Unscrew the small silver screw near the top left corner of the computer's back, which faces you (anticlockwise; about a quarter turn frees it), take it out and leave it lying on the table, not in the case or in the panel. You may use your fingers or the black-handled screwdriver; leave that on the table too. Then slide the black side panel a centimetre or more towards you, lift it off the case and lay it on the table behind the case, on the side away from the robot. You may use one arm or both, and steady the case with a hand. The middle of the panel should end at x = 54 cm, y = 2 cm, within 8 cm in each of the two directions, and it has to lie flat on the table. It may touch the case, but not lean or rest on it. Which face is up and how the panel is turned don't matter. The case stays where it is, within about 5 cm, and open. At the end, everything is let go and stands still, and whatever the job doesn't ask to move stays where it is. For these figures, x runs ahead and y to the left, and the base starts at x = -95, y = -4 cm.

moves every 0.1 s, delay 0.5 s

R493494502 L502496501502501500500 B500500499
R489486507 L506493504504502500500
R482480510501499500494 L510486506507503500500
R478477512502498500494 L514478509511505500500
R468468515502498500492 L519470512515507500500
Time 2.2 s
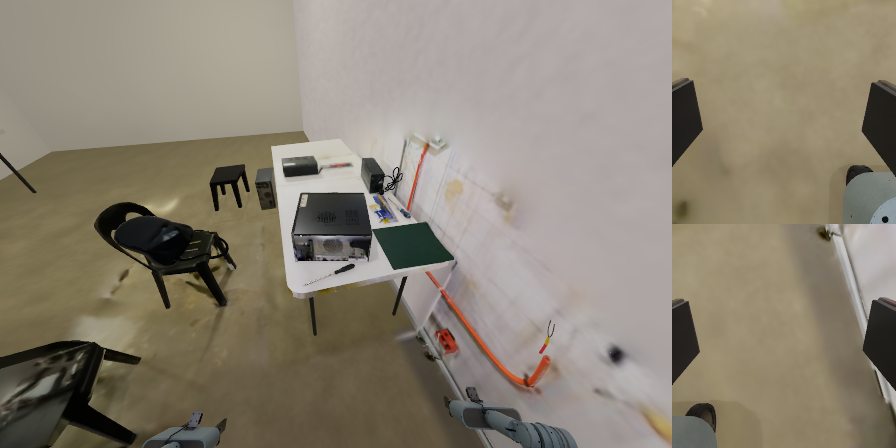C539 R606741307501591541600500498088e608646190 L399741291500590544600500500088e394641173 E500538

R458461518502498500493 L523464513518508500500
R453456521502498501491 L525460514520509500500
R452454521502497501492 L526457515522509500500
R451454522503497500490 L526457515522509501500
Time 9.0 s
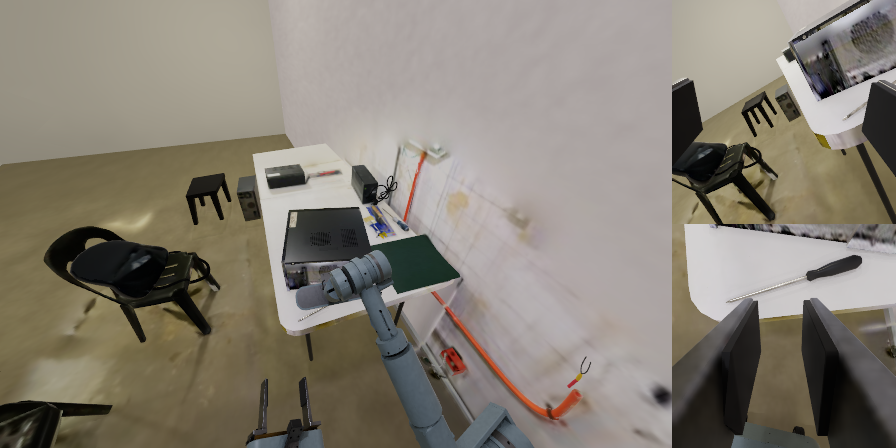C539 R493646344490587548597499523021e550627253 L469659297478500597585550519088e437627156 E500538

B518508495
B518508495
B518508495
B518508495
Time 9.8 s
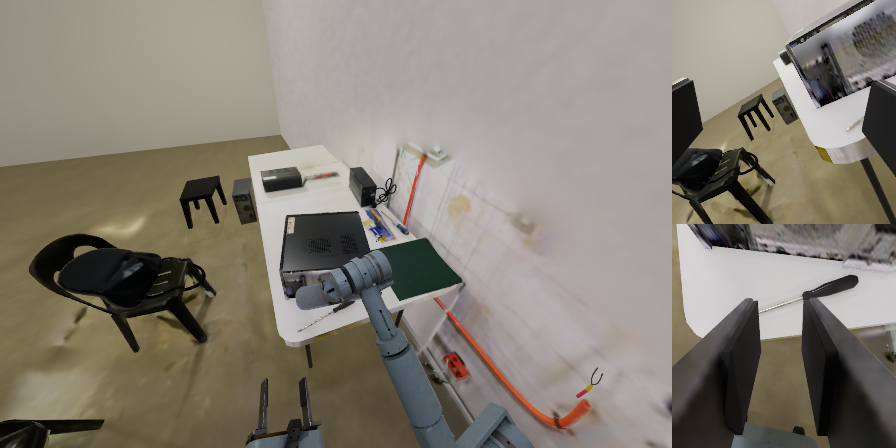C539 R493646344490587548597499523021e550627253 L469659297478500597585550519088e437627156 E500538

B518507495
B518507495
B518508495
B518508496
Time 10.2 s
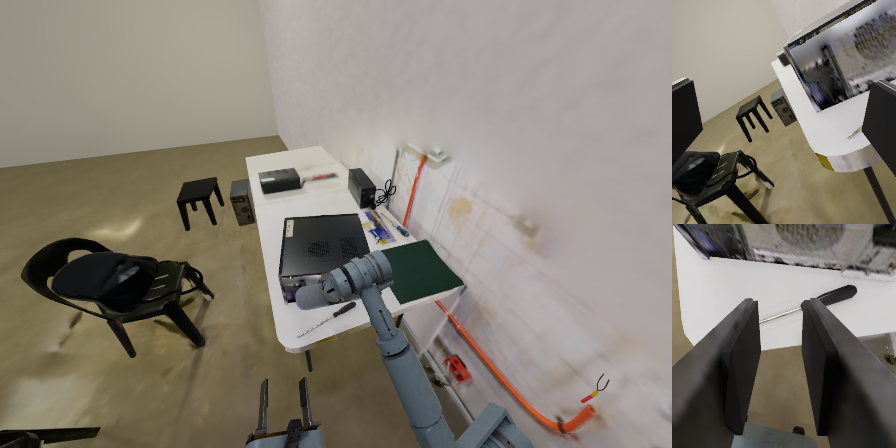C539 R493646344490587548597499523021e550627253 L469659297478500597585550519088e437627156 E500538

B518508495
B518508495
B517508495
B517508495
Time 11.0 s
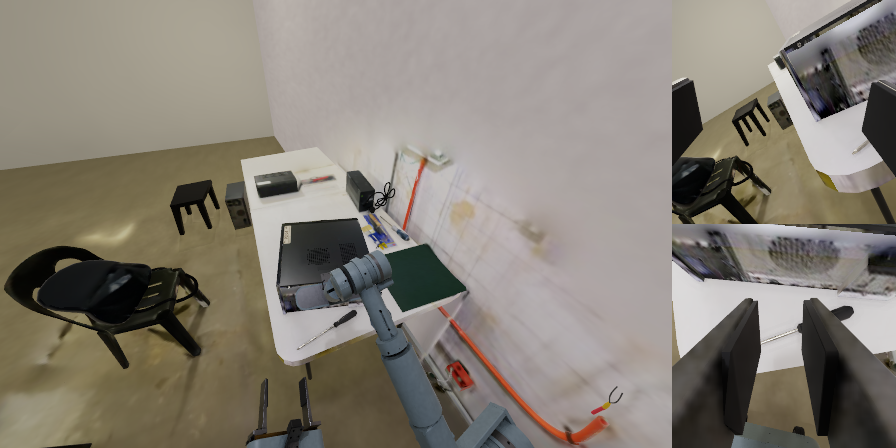C539 R493646344490587548597499523021e550627253 L469659297478500597585550519088e437627156 E500538

B518508495
B518508495
B518508495
B517508495
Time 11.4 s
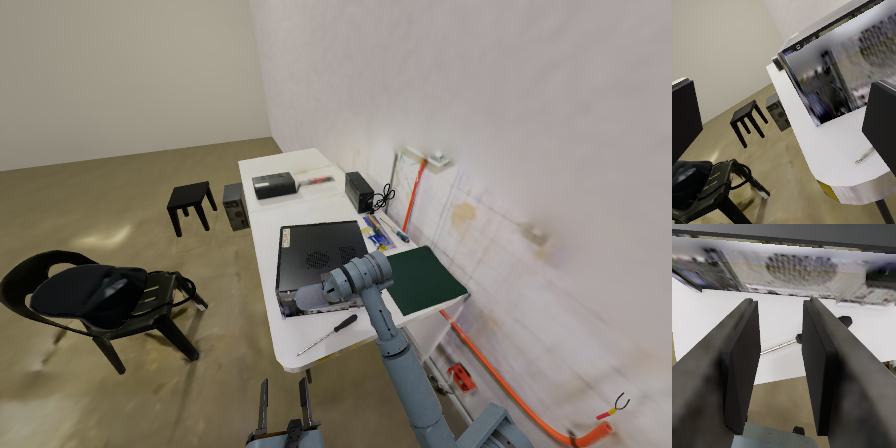C539 R493646344490587548597499523021e550627253 L469659297478500597585550519088e437627156 E500538

B517508495
B517507495
B518507495
B518507495
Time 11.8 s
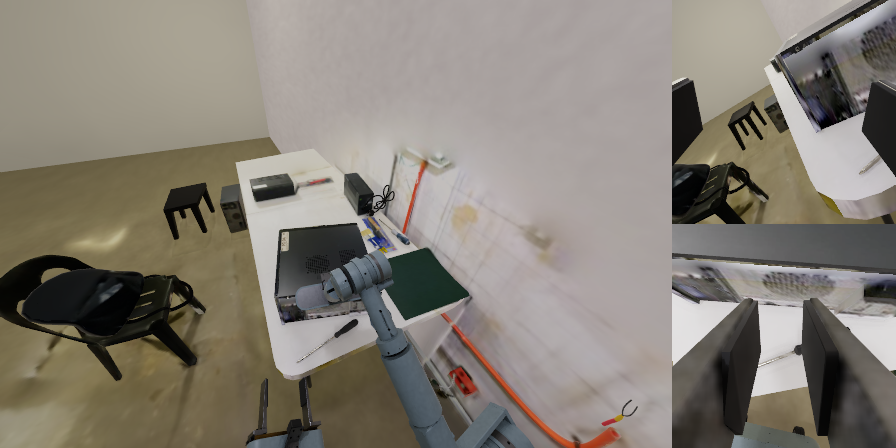C539 R493646344490587548597499523021e550627253 L469659297478500597585550519088e437627156 E500538

B518508495
B518508495
B517508495
B517508495
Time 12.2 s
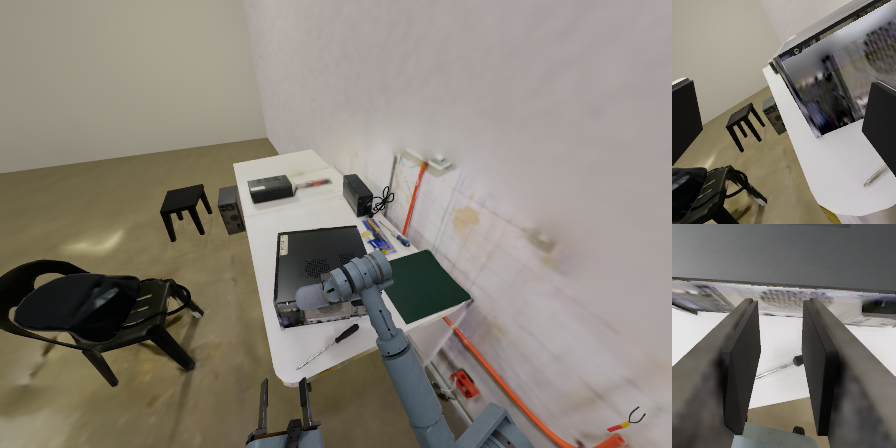C539 R493646344490587548597499523021e550627253 L469659297478500597585550519088e437627156 E500538

B517508495
B518508495
B518508495
B518508495
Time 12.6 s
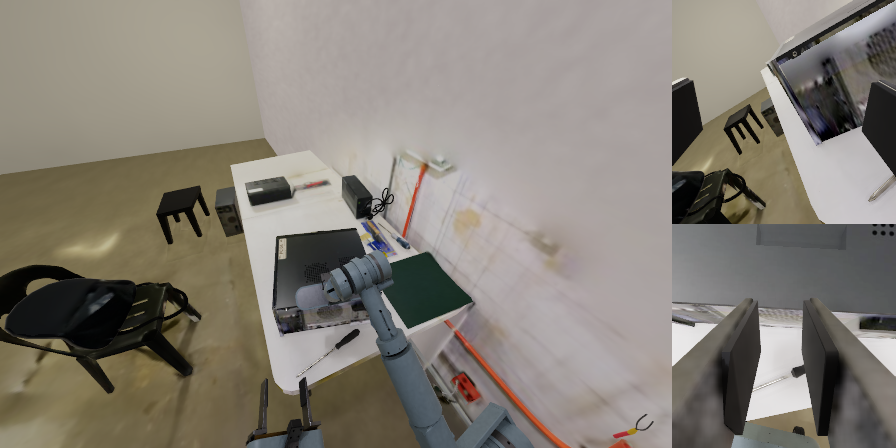C539 R493646344490587548597499523021e550627253 L469659297478500597585550519088e437627156 E500538

B518508495
B518508495
B518508495
B517508495
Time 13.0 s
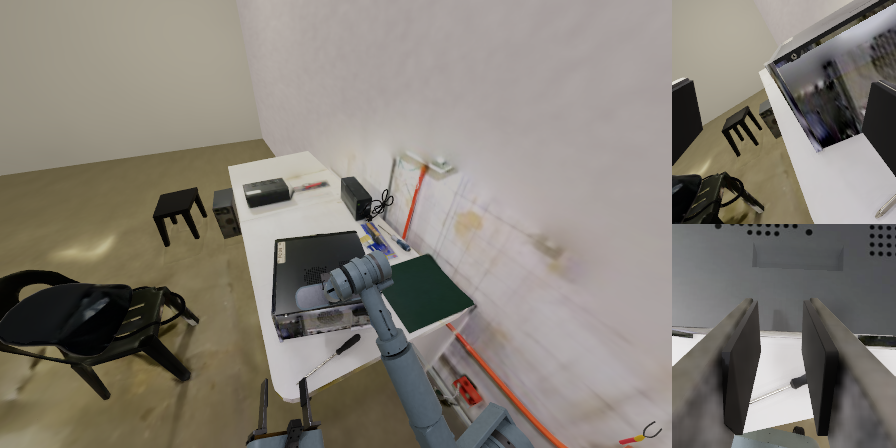C539 R493646344490587548597499523021e550627253 L469659297478500597585550519088e437627156 E500538

B517508495
B517508495
B517508495
B518508495
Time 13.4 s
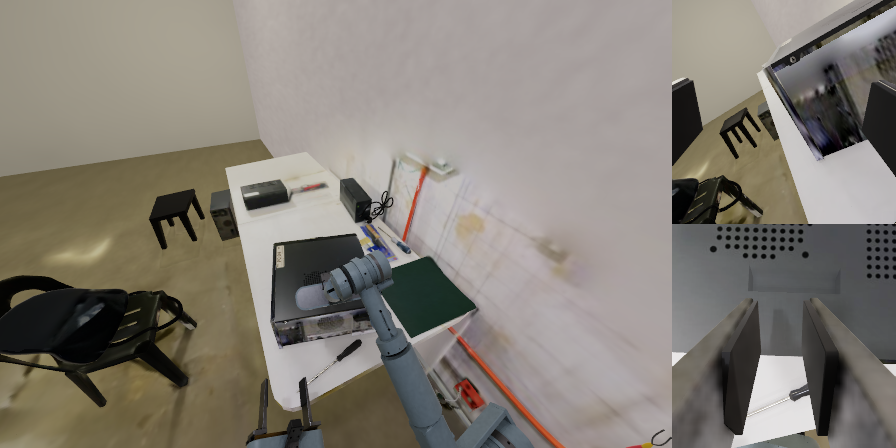C539 R493646344490587548597499523021e550627253 L469659297478500597585550519088e437627156 E500538

B518508495
B518508495
B518508495
B518507495
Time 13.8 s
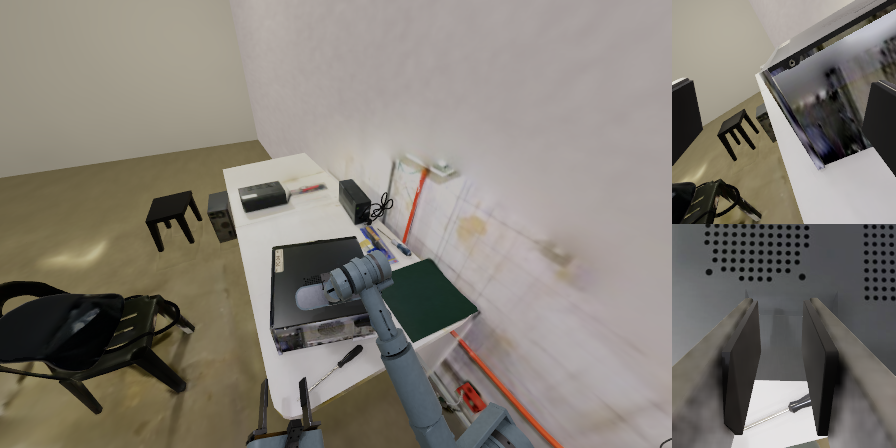C539 R493646344490587548597499523021e550627253 L469659297478500597585550519088e437627156 E500538

B518507495
B517508495
B517508495
B517508495
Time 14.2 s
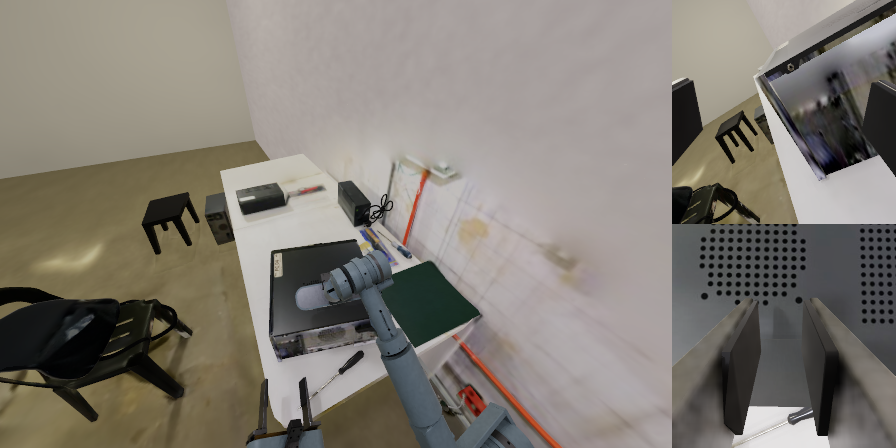C539 R493646344490587548597499523021e550627253 L469659297478500597585550519088e437627156 E500538

B518508495
B518508495
B513506497
B508504498
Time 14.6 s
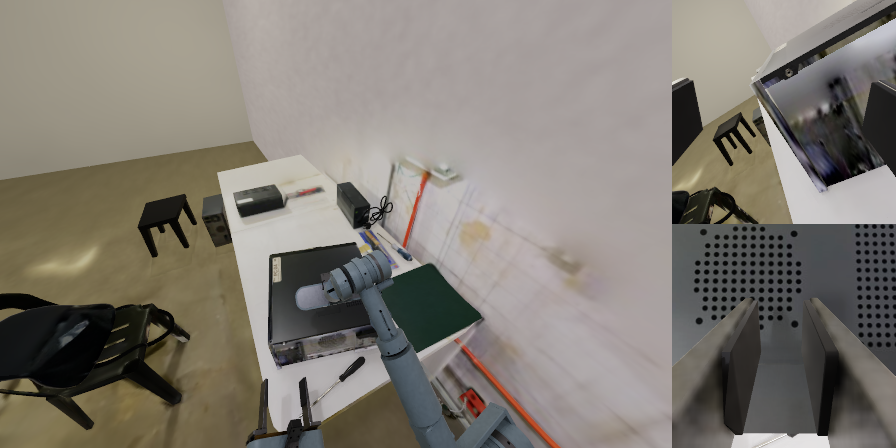C539 R493646344490587548597499523021e550627253 L469659297478500597585550519088e437627156 E500538

hold
hold
hold
E615580
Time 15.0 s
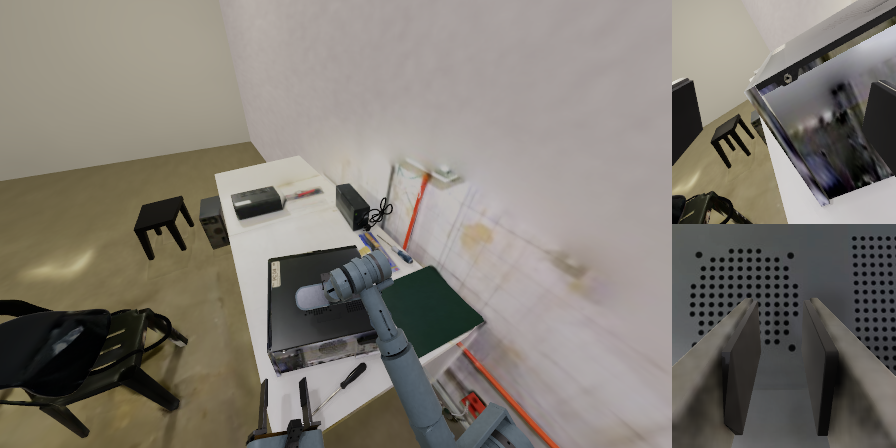C539 R493646344490587548597499523021e550627253 L469659297478500597585550519088e437627155 E500538

E615580
E568533
E516505
hold
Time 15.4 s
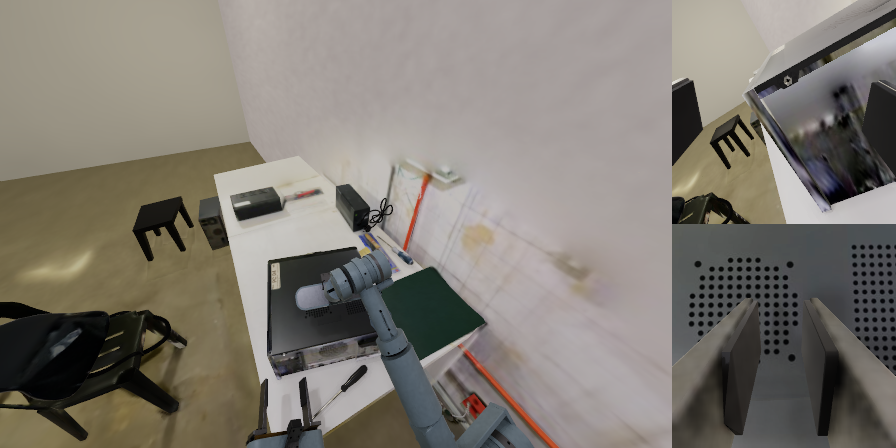C539 R493646344490587548597499523021e550627253 L469659297478500597585550519088e437627156 E503540

hold
L501501507500499501464
L503501513500499501464
L504501523500500500460e499517521
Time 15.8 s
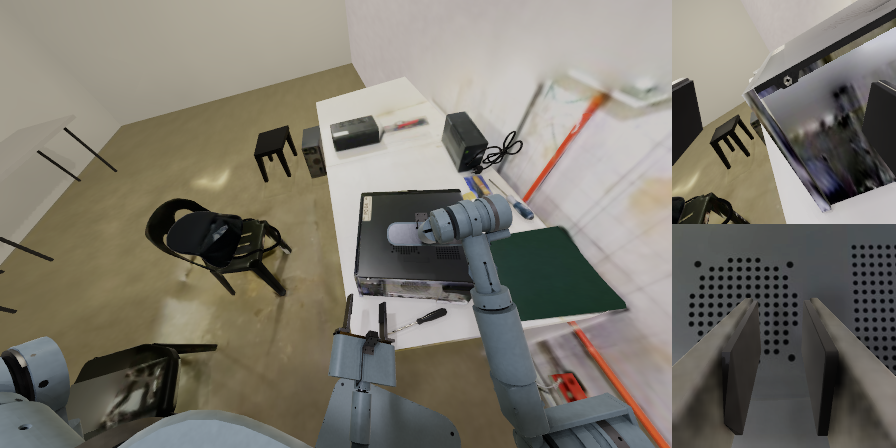C552 R531642338507587549599499487021e552623233 L492655303513500599586550489088e413623182 E523554

L505502530500500500463e498521529
L504499523501500500478
L502499515501500500492
L501501507e495508512
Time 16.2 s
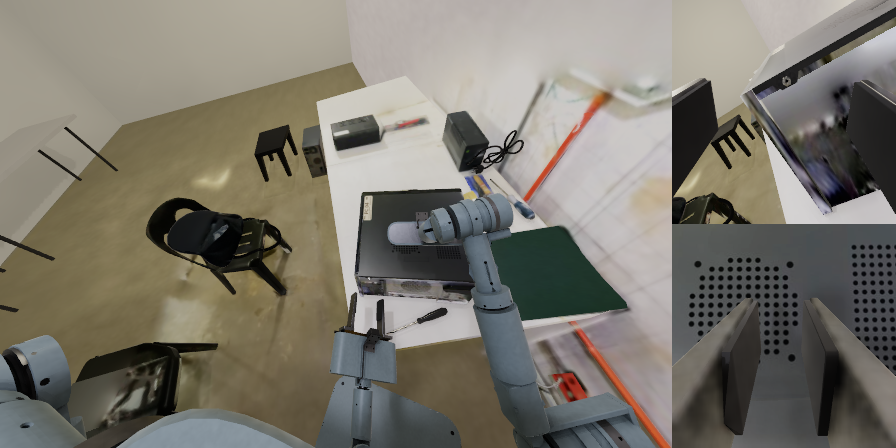C552 R531642338507587549599499487021e552623233 L493655305512500599586550489056e413625184 E523554

Le494506509
hold
hold
hold
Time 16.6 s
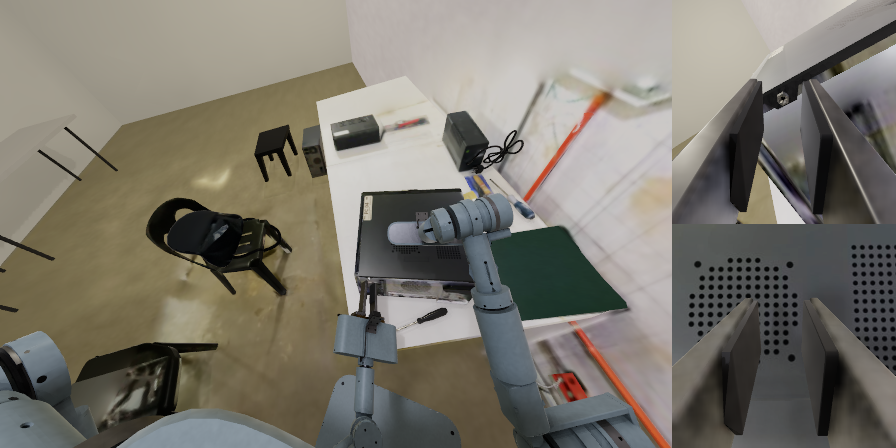C552 R531642338507587549599499487021e552623233 L494655315512500599586550489018e414630191 E523554

hold
hold
L500500503
L500499506
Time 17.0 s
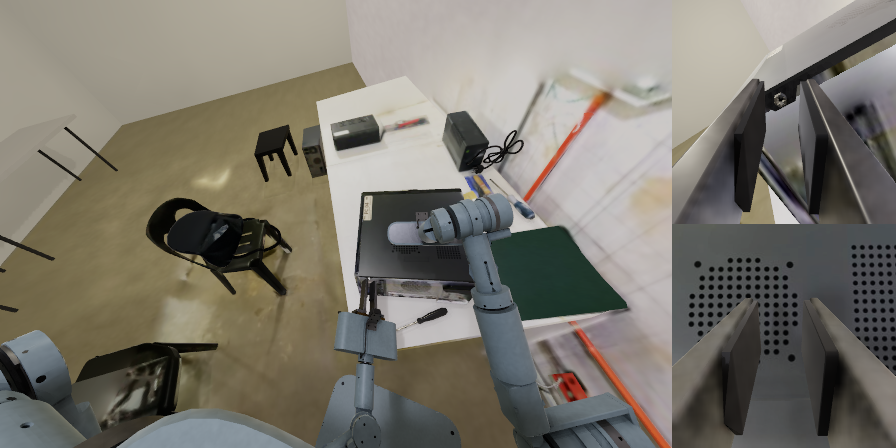C552 R531642338507587549599499487021e552623233 L495656315512500599586550489017e413632194 E523554

L500499506e489511517
L500500506e485514522
L502499504
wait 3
L500500500500501500483
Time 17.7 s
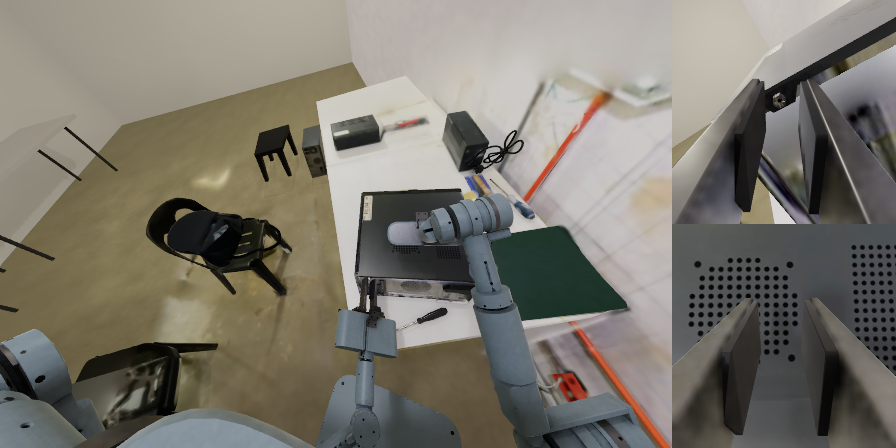C552 R531642338507587549599499487021e552623233 L495656318513500599586551489017e411634197 E523554

L500500500500501500483
L499500500500500500495
L500500500500500500495
L500500500500500500495
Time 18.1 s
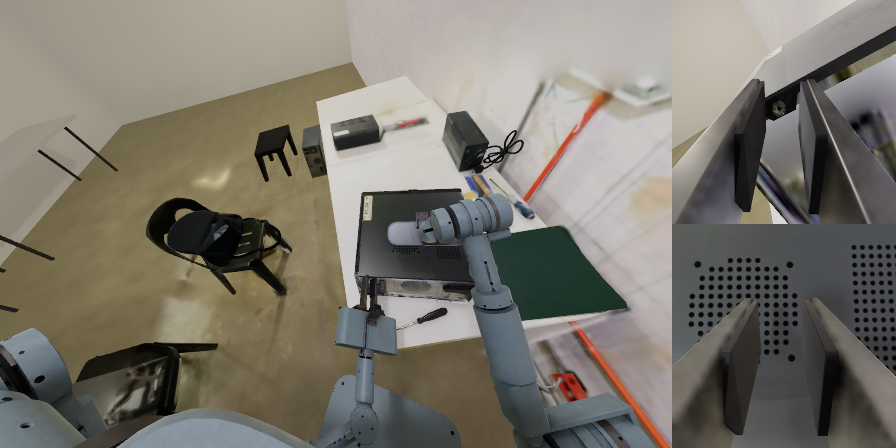C552 R531642338507587549599499487021e552623233 L495656318513500599586550489017e410635199 E523554

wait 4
L500501500499500494495
L500501500498500489495
L500500500497500480495e487511520
L500500500496500472495e485513525
L502499500496501463495
L500500500494500455495
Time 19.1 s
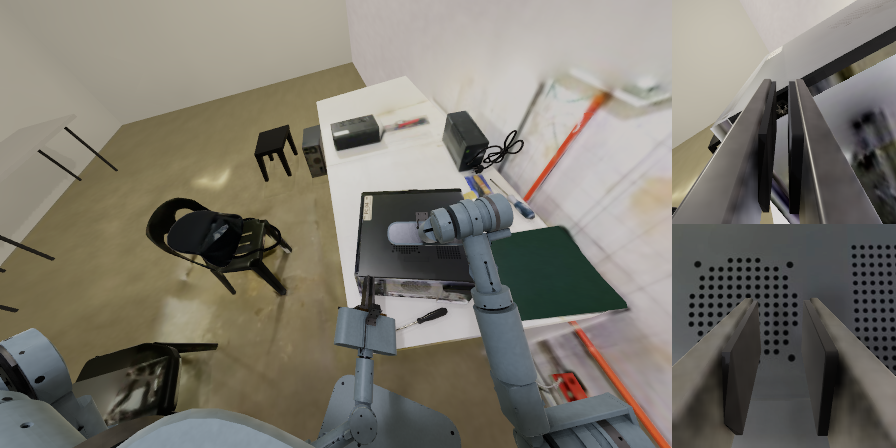C552 R531642338507587549599499487021e552623233 L495656318513500599587549489005e409635200 E523554

L501499500494500454495
L501499500494500453495
L500500500494500453495
L500500500494500453495
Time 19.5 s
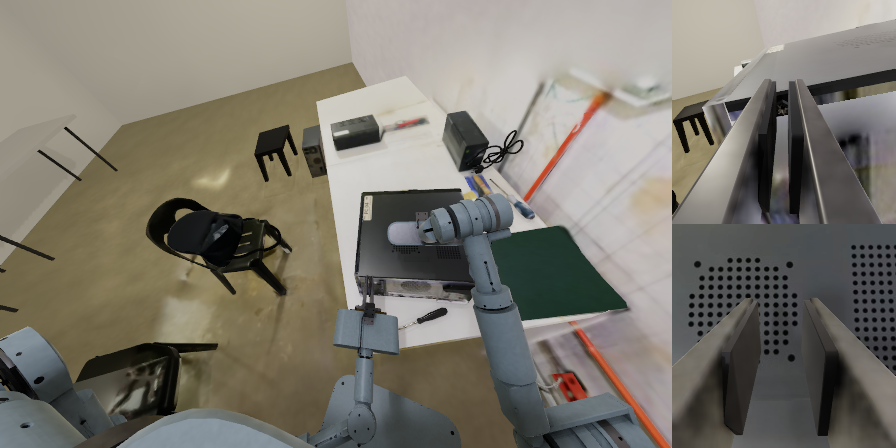C552 R531642338507587549599499487021e552623233 L495655318513500599599504487005e405639207 E523554

L501500500494500456495e499500501
L501499500495500459495e500499497
L499500500496500467495
L500500500497501474495
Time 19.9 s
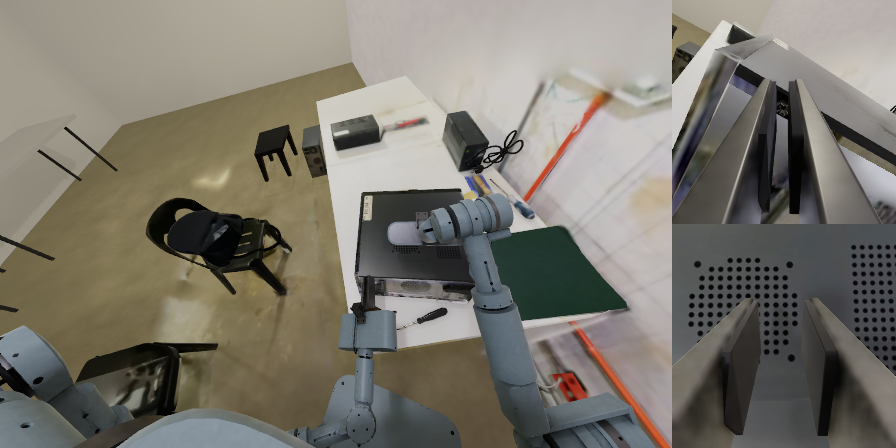C552 R531642338507587549599499487021e552623233 L494655318512500599574434491005e403641213 E523554

L500500500497500482495
L500500500498500489495e502498495
L500500497499500494495e502497492
L499501494500500498495
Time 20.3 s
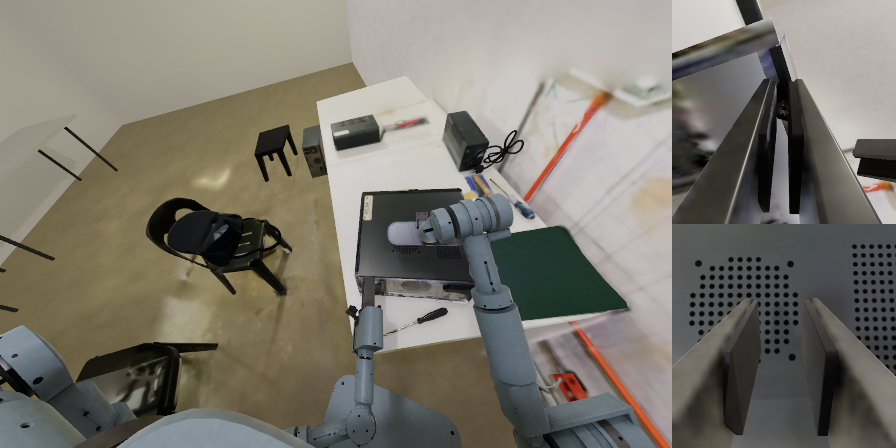C552 R531642338507587549599499487021e552623233 L495655318513500599521402497005e402642215 E523554

L499501493
L499500492
L499500495
Le502498494
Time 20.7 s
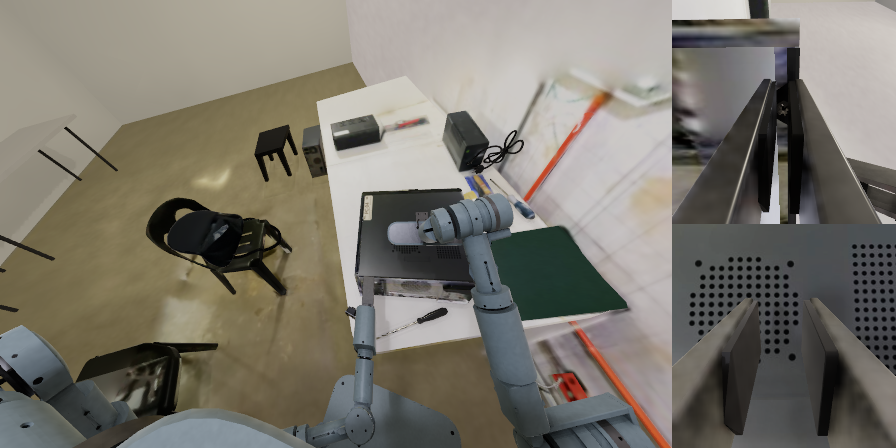C552 R531642338507587549599499487021e552623233 L494655317513500599501400500005e401642215 E523554

Le502498495
hold
hold
hold
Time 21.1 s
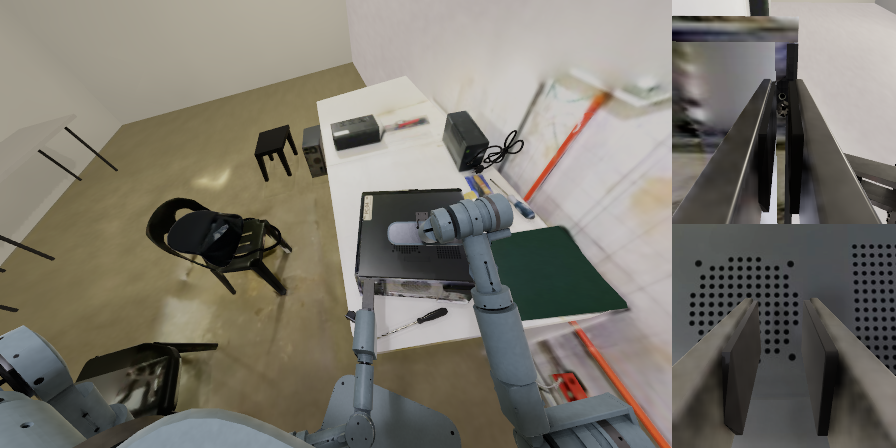C552 R531642338507587549599499487021e552623233 L495655315513500599500400500005e401641213 E523554

R500501499 L500503497497500500495
R500501499 L500505493494500501495
R499502498 L500511484488500502495
R499503497 L500517477482499502495
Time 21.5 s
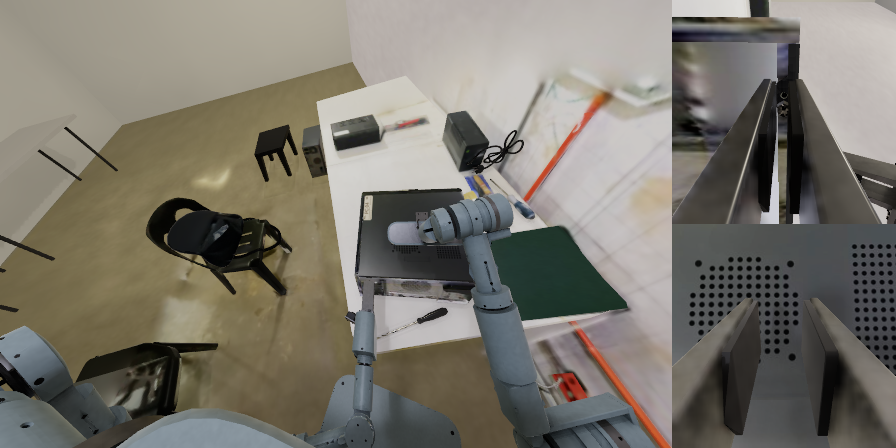C552 R531642338507587549599499487021e552623233 L494656315513500599500400500005e401640211 E523554

R499505496e508505498 L502523480476499502495
R499507495e509506497 L504528484472500503495
R500507494 L504530493472499503495
R500507493 L506532499471499503495e533498503
R499507493 L507531502471499503495e535505520
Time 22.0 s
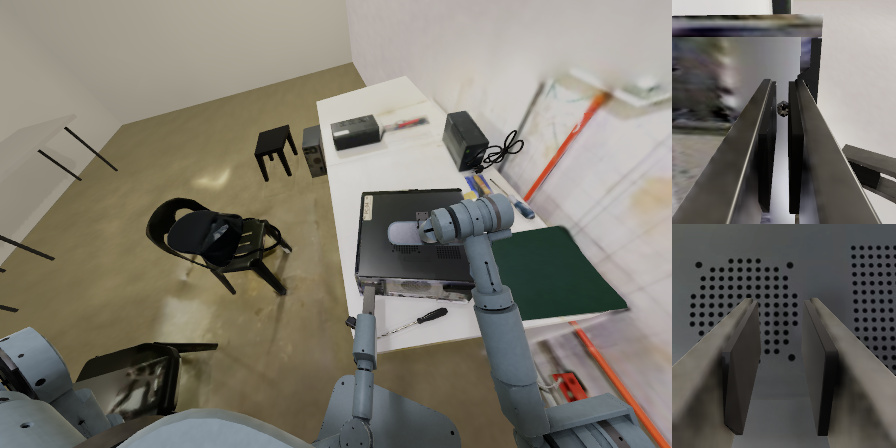C552 R531642338507587549599499487021e553624233 L494660308513518598503402517005e404637203 E523554

R499507493 L509528504473499502495
R499506494500500501500 L508525504476499502495
R499505495 L507522505479500502495e516519559
R500504497e507503498 L505522505487500501495e505515548
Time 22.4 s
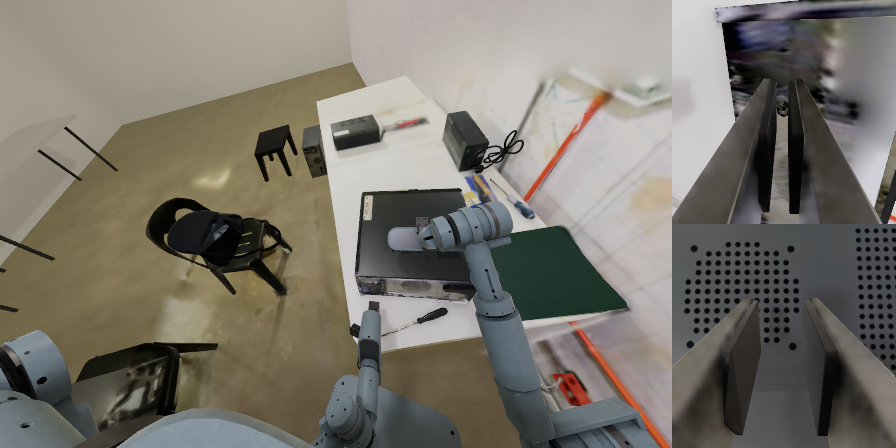C552 R531644336507587549599499487021e555625232 L496673304511554583509416553005e413632195 E523554

R500503497e508503500 L503521506494500501495
R501502498 L501517502497500501495
R500502499 L500511501e488508522
L500505500e488508521
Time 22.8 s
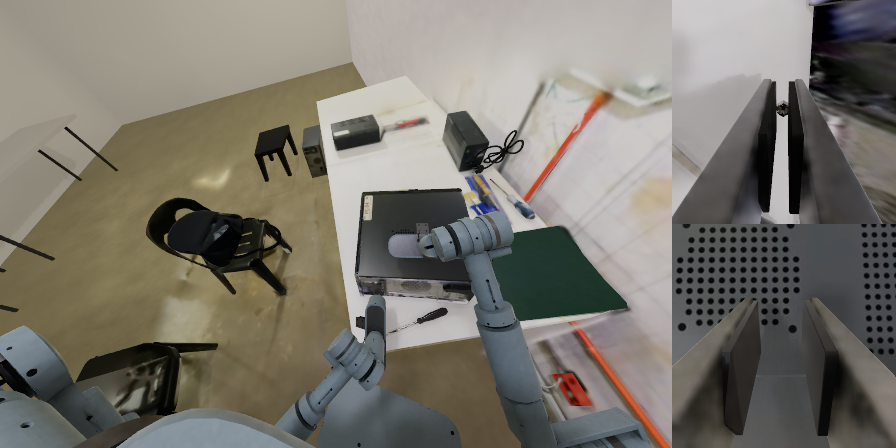C552 R531647333506587549599500487021e555628229 L500687303507586551511449585005e425637209 E523554

L500500503
hold
hold
hold
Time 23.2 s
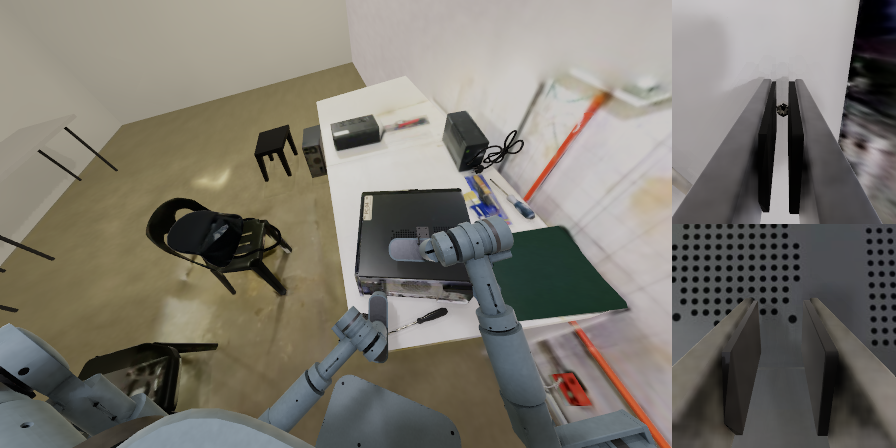C552 R531648332506587549599500487021e557628228 L501695304506589545511454588005e425640220 E523554

L500500500500500500514
L500500500500500500512
L500501500
L499501500
hold
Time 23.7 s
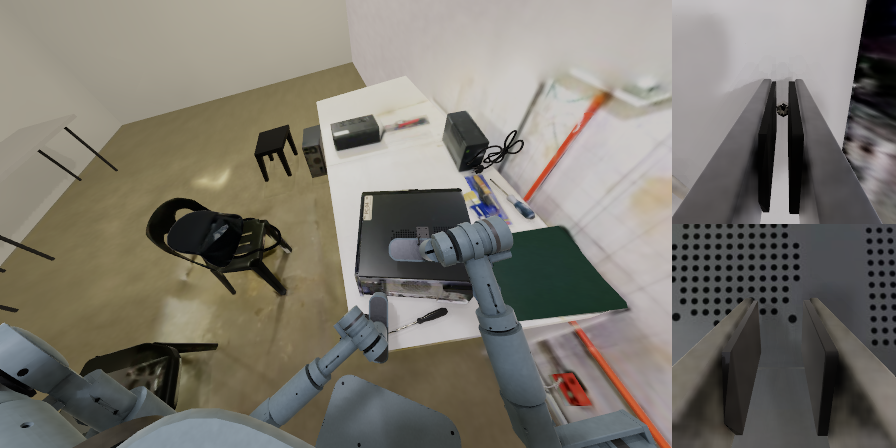C552 R531648332506587549599500487021e557628228 L500695305506589546512454588005e423642224 E523554

hold
hold
hold
hold
